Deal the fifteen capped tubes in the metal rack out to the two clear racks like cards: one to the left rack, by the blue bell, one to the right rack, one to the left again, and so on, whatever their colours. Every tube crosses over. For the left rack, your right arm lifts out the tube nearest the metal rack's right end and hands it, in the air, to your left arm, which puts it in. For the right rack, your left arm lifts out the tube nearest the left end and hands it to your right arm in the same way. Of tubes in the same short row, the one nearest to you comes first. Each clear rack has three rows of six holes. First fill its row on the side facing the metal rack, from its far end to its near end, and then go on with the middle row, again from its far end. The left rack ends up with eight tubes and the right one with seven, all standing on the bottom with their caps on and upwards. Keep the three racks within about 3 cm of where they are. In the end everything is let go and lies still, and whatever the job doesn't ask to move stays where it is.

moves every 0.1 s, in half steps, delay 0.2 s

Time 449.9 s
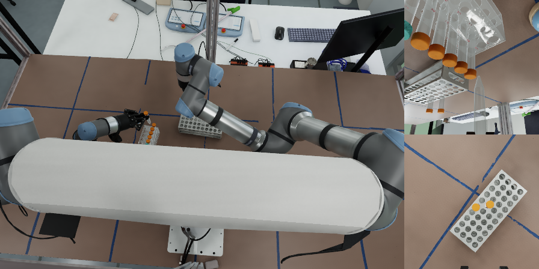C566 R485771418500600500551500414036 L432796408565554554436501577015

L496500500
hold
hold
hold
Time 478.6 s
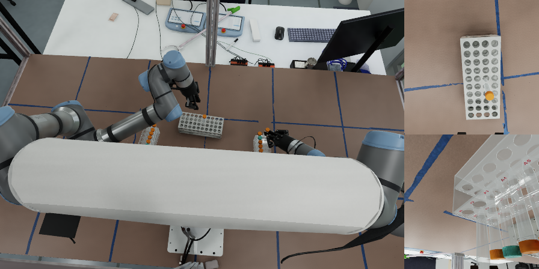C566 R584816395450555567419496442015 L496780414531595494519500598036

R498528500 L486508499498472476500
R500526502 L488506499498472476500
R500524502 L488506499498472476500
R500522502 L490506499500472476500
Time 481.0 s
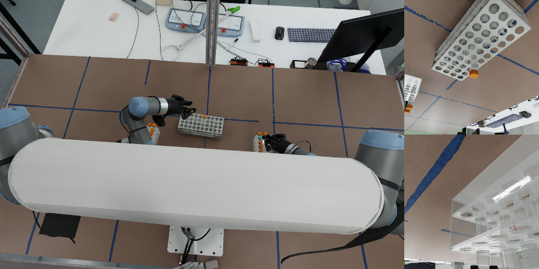C566 R583827395450555567419496442015 L491784415570561539451500587036

R500504502 L498500500505498492500
hold
hold
hold
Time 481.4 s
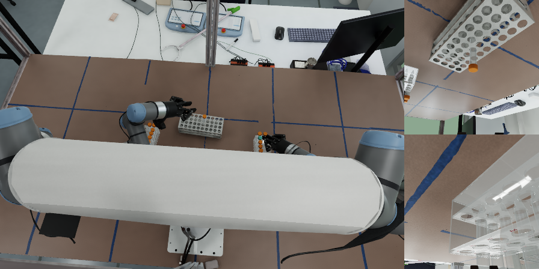C566 R583827395450555567419496442015 L491784415572555542450500587036

hold
R500500500500500500514
R500500500500500500508
R507496491500500500508
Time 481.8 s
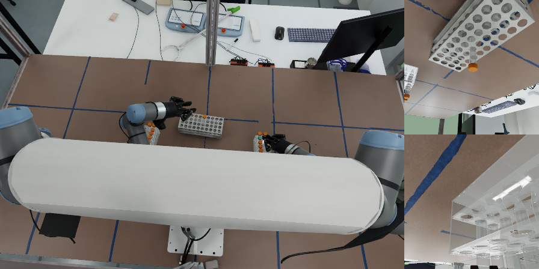C566 R583827395450555567419496442015 L491784415573554542450500586036

R513490483500500500508
R516482477496500496506
R518474473489500493500
R516468475479500484500
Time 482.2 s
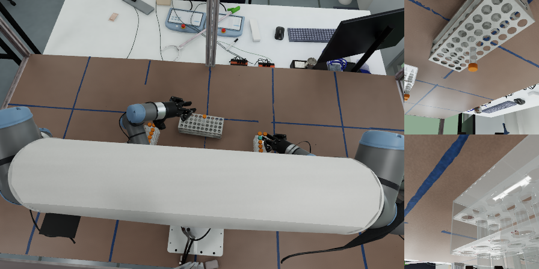C566 R584827394450555567419496442023 L491784415573554542450500586036

R514464479468500474500
R511460485462500471500
R509456489459500467500
R507454491457500467500
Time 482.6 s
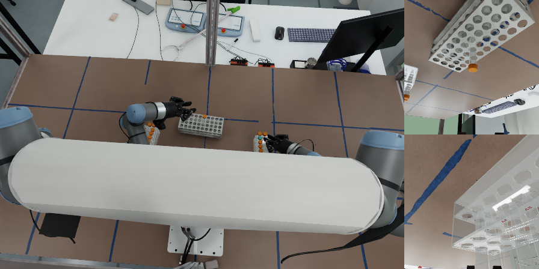C566 R586823391454565561419497442023 L491784414572554542450500586036

R506452494457500467500
R504452494457500467500
R500450496458500469500
R496450496460500469500
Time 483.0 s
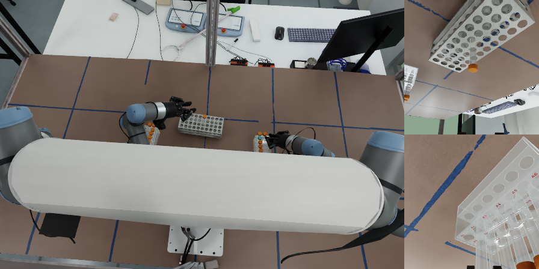C566 R586818391464580548418499442023 L491784414572554542450500586036

R494450496460500469500
R490452497460500471500
R488452497460500471500
R490462497470500478500
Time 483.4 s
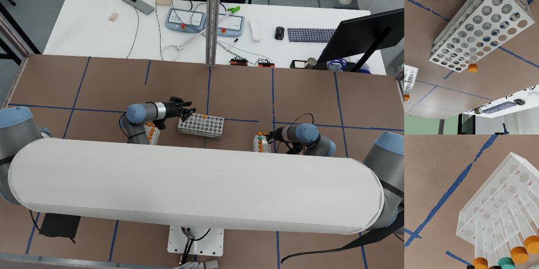C566 R586813390476591533418500442023 L491784414572554542450500586036

R492472497481500485500
R496482498489500491500
R498490498494500496500
R498494498
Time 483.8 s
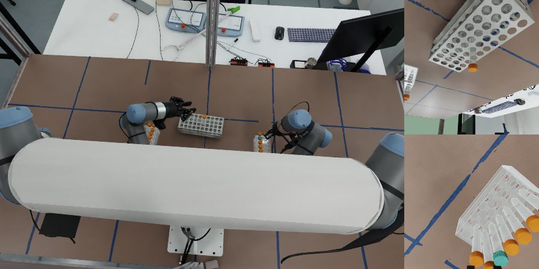C566 R585809390484596522418500442023 L491784415573554542450500586036

R500496498
hold
hold
hold
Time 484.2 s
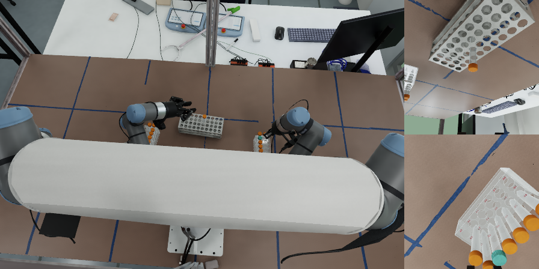C566 R585809390485597520418499442023 L491784414573554542450500586036

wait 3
R494506506502498498500
R477518520500490496500
R449536540497480492500
R412556561495466488500
R374570582493454485500
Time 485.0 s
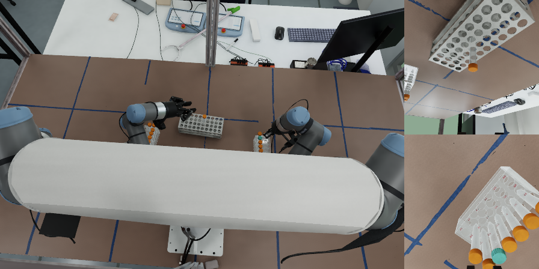C566 R583809391485597521420500440023 L491784415573554542450500586036

R335574597493442483500
R300570608491432481500
R268556608489426481500
R314538582491442487500
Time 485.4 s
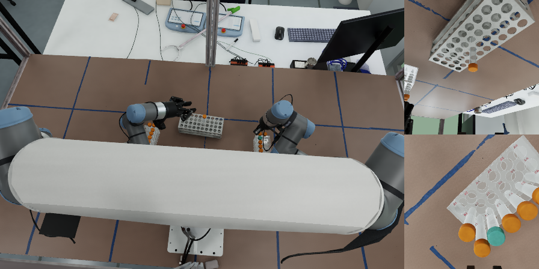C566 R568817402488598515433503426023 L491784415573554542450500586036

R297520576489440487500
R288502566489438487500
R270486562487434487500
R265470554487434489500
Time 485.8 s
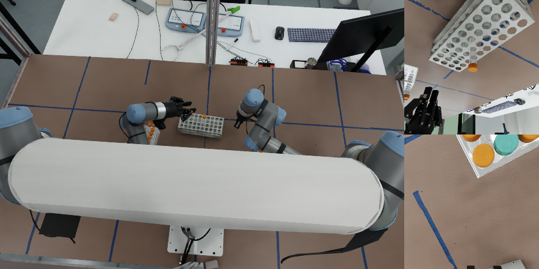C566 R543822413491599509456504410023 L491784415573554542450500586036

R280458541487438491500
R311456526487448493500
R357462515492460495500
R406472507494474496500
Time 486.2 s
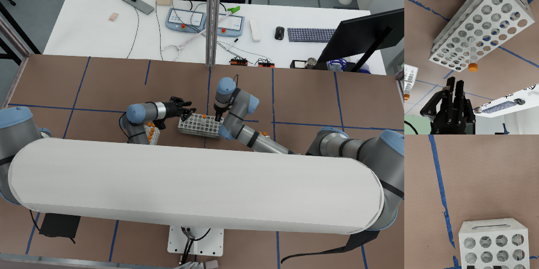C566 R516818420494600502481500402023 L491784415573554542450500586036

R444484502496484498500
R470492498498492498500
R484496497
R492500497
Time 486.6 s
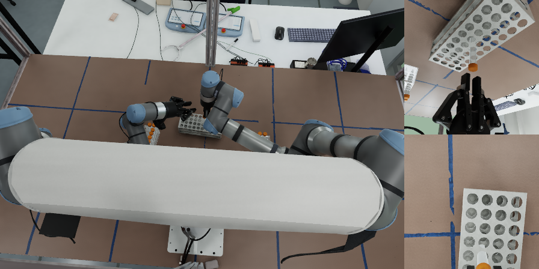C566 R505815421495600499492498400023 L491784415573554542450500586036

R496500496
hold
hold
hold
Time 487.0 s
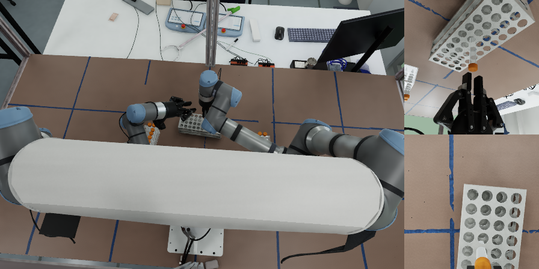C566 R504815421496600498493498400023 L491784415573554542450500586036

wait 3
R500506502500500500506
R500510502500500500506
R500514502500500500506
R500516500500500498506
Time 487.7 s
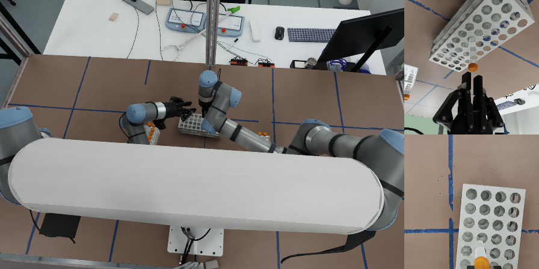C566 R504815420496600498493498400023 L491784415573554542450500586036

R500516500
R500514500
R500512500
R498510500
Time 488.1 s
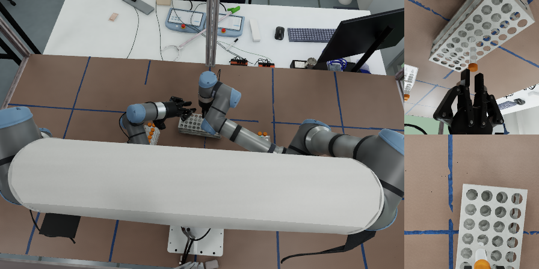C566 R505817420497600498493498400029 L491784415573554542450500586036

R498510500
R498510500
R498510500
R500510500
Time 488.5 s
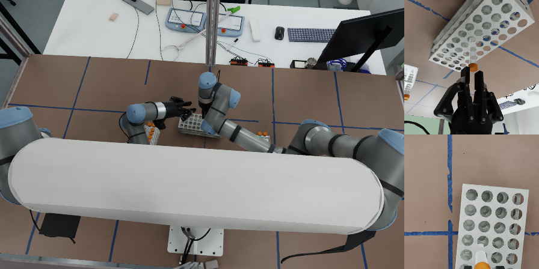C566 R504818420497600498493498400029 L491784415573554542450500586036

R500508500
R500508500
R500510500
R502510500
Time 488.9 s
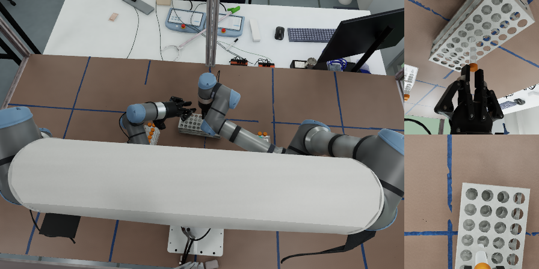C566 R504819420497600498493498400029 L491784415573554542450500586036

R502510500
R502510500
R502512500
R502510500
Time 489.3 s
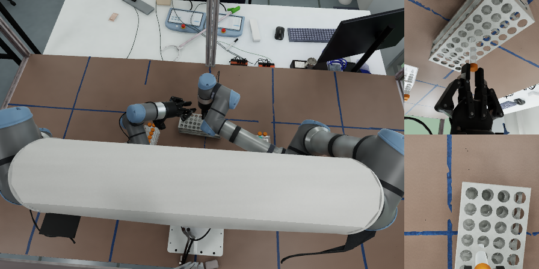C566 R504820420497600498493498400029 L491784415573554542450500586036

R502508500
R502506500
R502504500
R502504500
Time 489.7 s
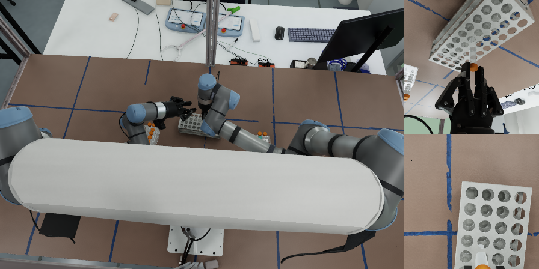C566 R504821420497600498493498400029 L491784415573554542450500586036

R502502500
hold
hold
hold
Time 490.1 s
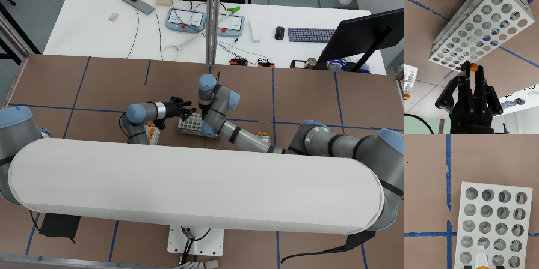C566 R504821420497600498493498400029 L491784415573554542450500586036

R500498500500500500471
R500498502500500500472
R498496502500500500472
R498492504
R496482504500500500480
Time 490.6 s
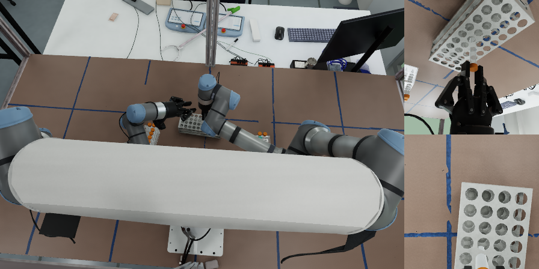C566 R504821420497600498493498400021 L491784415573554542450500586036

R494470506500500500480
R494460506502500500480
R494452506
R496448504502500498490
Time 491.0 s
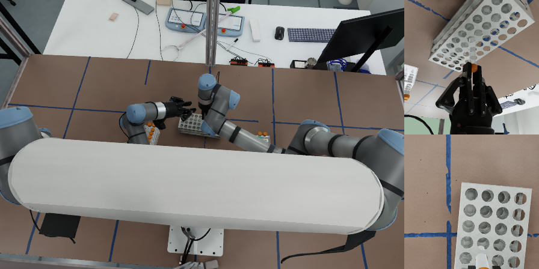C566 R504820420497600498493498400021 L491784415573554542450500586036

R496446504
R496446504502500496490
R496446504
R496446502504500496490
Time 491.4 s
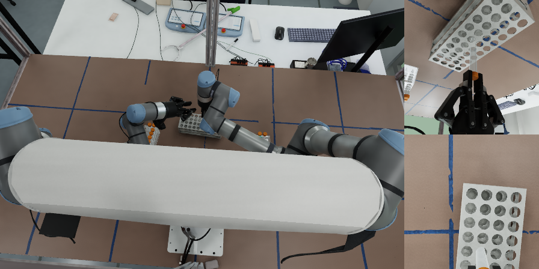C566 R504815420498600498492498400021 L491784415573554542450500586036

R496446502
R496446502
R496446502
R498458504
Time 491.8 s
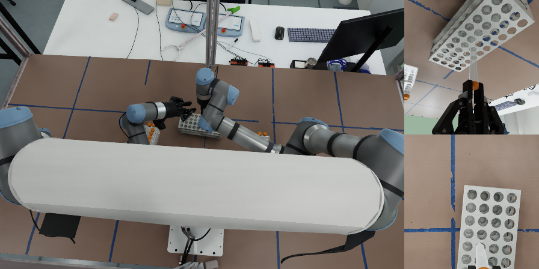C566 R504809420500600499492499400021 L491784415573554542450500586036

R498468504
R498480504
R498486504
R498490502
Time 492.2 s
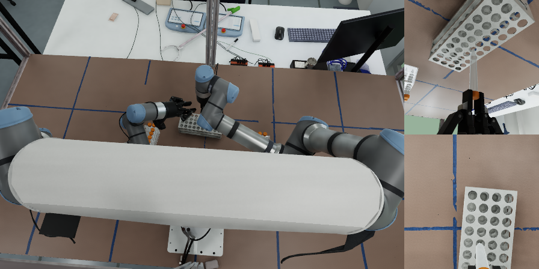C566 R504805420500600500492500400021 L491784415573554542450500586036

R498492502
R498492502
R498494502
hold
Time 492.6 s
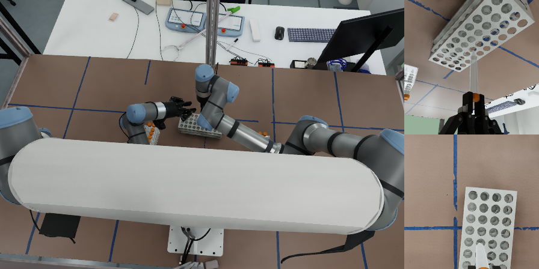C566 R503804421500600500492500400021 L491784415573554542450500586036

hold
hold
hold
hold
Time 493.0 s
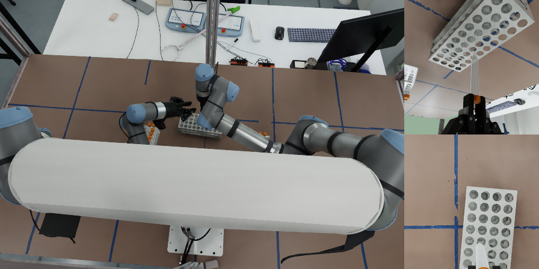C566 R503803421500600500493500400021 L491784415573554542450500586036

R498496498500496500490
R490478499500486500490
R480450496500470500490
R469420492500452500490
R461394489500438500490
R459374485500428500490
R459366483500422500490
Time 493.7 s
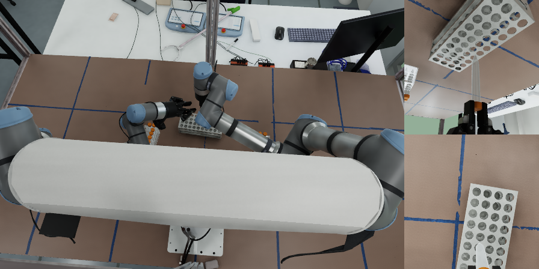C566 R501797420500600500507500400021 L491784415573554542450500586036

R460370481500424500490
R466384480500432500490
R475410484500448500490
R485440487500466500490
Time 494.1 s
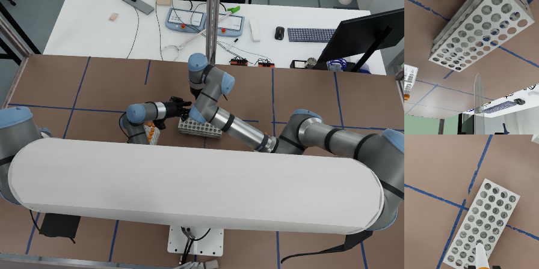C566 R496781418500600500537500407021 L491784415573554542450500586036

R491464493500480500490
R496482496500490500490
R498490498
R498496500
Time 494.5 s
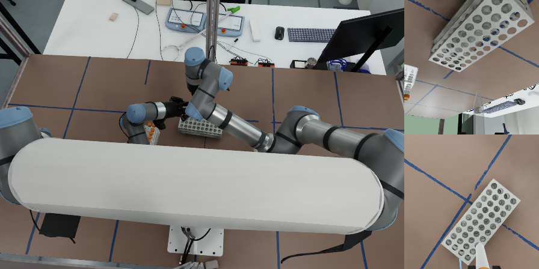C566 R494774417500600500550500413021 L491784415573554542450500586036

R500498500
hold
hold
hold
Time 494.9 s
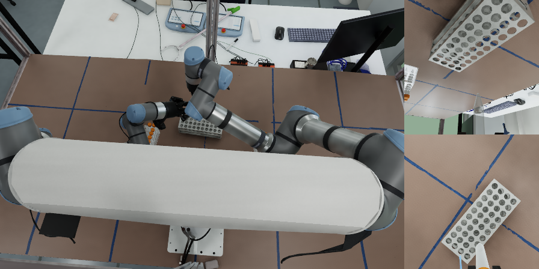C566 R494774417500600500551500414021 L491784415573554542450500586036

L506492504
L513482507
L519472511
L523464514498500500500
L523466514
L517474511
L511482507
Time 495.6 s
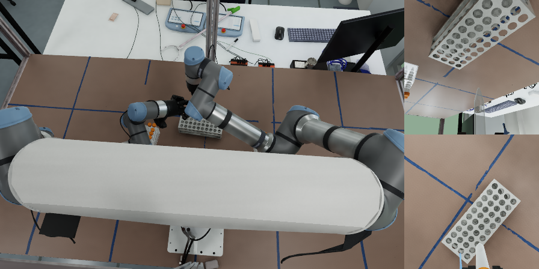C566 R494774417500600500551500414021 L493781416572555542450500587036

L506488504
L502492502
L502494502
L500496502
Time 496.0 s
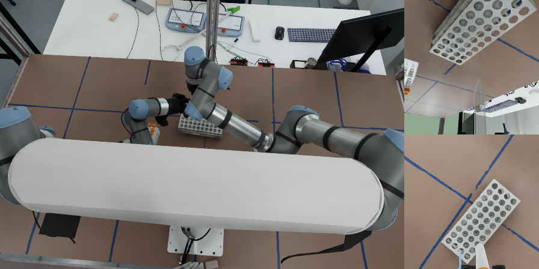C566 R494774417500600500551500414021 L494779416572555542450501587036

hold
hold
hold
hold
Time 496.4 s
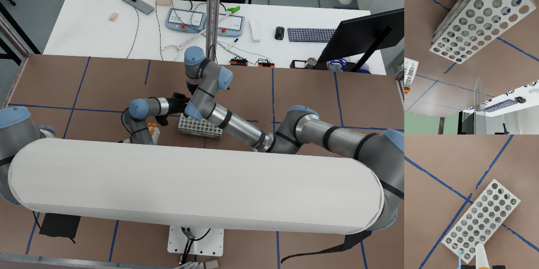C566 R494774417500600500551500414021 L494779417573555542450501586036

hold
L500500500500500500464
L500502500500500500464
L500500500500500500464
hold
L500500500500500500477
